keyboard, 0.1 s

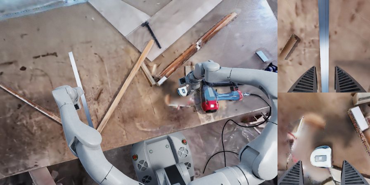R 313 1215 375, -5 100 -1, -27 -1 96, 92. L -402 1214 338, -10 95 29, -94 0 -33, 43. Camera 1300, 0 96 27, 100 0 0

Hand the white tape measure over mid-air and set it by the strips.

R> f7
